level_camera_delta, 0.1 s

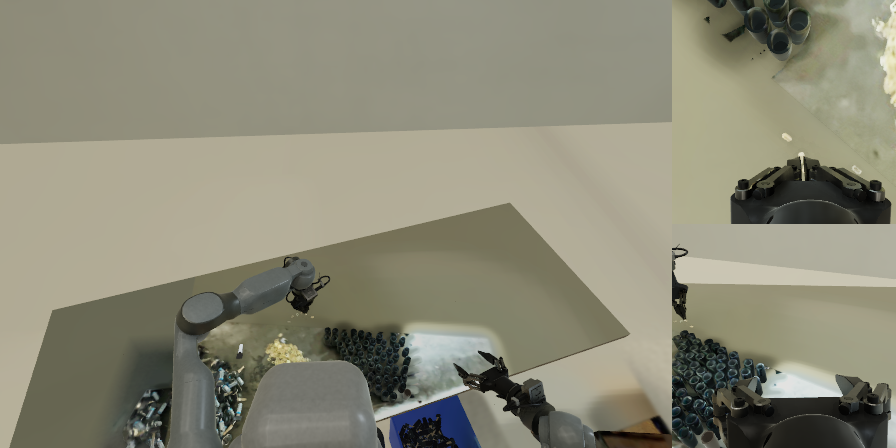R 375 997 351, -34 58 74, 91 1 41, 89. L -138 1206 607, 0 100 0, -79 0 -61, 6. Camera 1236, -1 75 67, 100 1 0

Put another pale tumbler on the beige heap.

L470495487500497500495
